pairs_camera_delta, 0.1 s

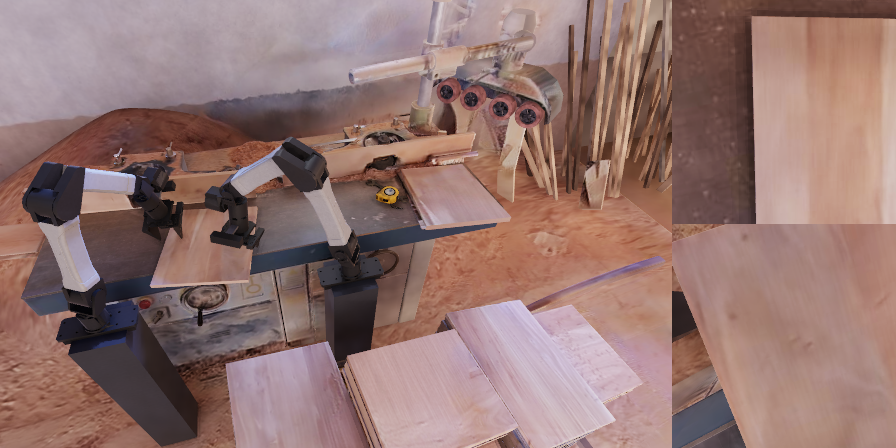R -297 59 1250, -9 80 59, -97 -20 12, 73. L -560 43 1267, 7 48 87, 99 -10 -2, 72. Camera 927, 0 -72 -69

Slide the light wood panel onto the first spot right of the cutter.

R: position x=-20 y=+18 z=-2 rotation rx=-1.4 ry=-1.6 rz=+2.5 | L: position x=+21 y=+15 z=+9 rotation rx=-2.0 ry=+2.1 rz=-0.3 grip=+1
